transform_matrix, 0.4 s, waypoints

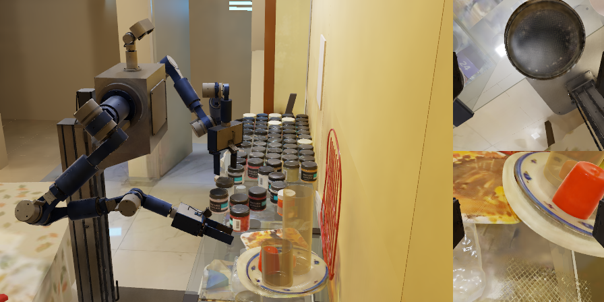R 386 -396 81, 93 0 -38, 11 -96 27, 86. L 330 42 122, -1 0 -100, -59 -81 1, 86. Camera 520 -1712 836, -10 93 -34, 99 11 0
right matrix: 0.362 0.108 0.926 0.386 0.286 -0.958 0.000 -0.396 0.887 0.265 -0.377 0.081; gripper: 0.086
left matrix: 0.810 -0.586 -0.013 0.330 -0.586 -0.810 0.002 0.042 -0.012 0.006 -1.000 0.122; gripper: 0.086

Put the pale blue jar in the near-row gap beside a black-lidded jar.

right matrix: 0.362 0.109 0.926 0.386 0.287 -0.958 0.001 -0.396 0.887 0.265 -0.378 0.081
left matrix: 0.817 -0.577 -0.002 0.325 -0.577 -0.817 -0.004 0.023 0.001 0.004 -1.000 0.124
